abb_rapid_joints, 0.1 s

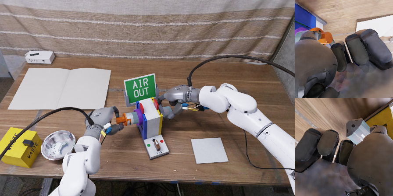R joints -22 -48 -43 -92 -29 15 32, 584 -94 102, -11 33 -94, -95 -31 0, 45, tips -17 -140 238, -16 -193 238, 4 -138 136, 28 -137 128, 36 -151 114. L joints 58 35 41 -132 59 53 -16, 518 92 134, 32 -32 -89, 88 44 16, 20, tips -52 154 219, -52 184 221, -24 140 124, -1 144 121, 16 150 113. Camera 27 -1 824, 66 -2 -75, -1 -100 1
T_ROB_R: MoveAbsJ [-22.2,-48.0,-42.9,-92.5,-29.1,15.0,31.6], vmax, fine, tool0;
T_ROB_R: g_MoveTo 45.4;
T_ROB_R: Set_thumb [-16.7,-139.8,237.6];
T_ROB_R: Set_index [-15.7,-193.4,238.0];
T_ROB_R: Set_middle [3.6,-138.4,136.0];
T_ROB_R: Set_ring [28.4,-136.7,127.7];
T_ROB_R: Set_little [36.3,-150.9,114.0];
T_ROB_L: MoveAbsJ [57.8,34.9,40.5,-131.6,59.5,53.4,-16.3], vmax, fine, tool0;
T_ROB_L: g_MoveTo 20.0;
T_ROB_L: Set_thumb [-52.4,153.6,219.0];
T_ROB_L: Set_index [-51.7,183.6,221.3];
T_ROB_L: Set_middle [-24.2,140.3,124.5];
T_ROB_L: Set_ring [-0.6,143.8,121.0];
T_ROB_L: Set_little [16.1,150.3,113.3];

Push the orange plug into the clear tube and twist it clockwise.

T_ROB_R: MoveAbsJ [-22.2,-47.9,-42.9,-92.6,-29.2,14.8,31.6], vmax, fine, tool0;
T_ROB_R: g_MoveTo 73.1;
T_ROB_R: Set_thumb [-20.5,-128.3,239.2];
T_ROB_R: Set_index [-19.9,-202.8,239.1];
T_ROB_L: MoveAbsJ [57.6,34.9,41.0,-131.5,60.3,53.7,-16.7], vmax, fine, tool0;
T_ROB_L: g_MoveTo 46.7;
T_ROB_L: Set_thumb [-58.1,143.2,222.2];
T_ROB_L: Set_index [-55.0,191.9,223.1];
T_ROB_L: Set_little [16.0,150.4,113.2];
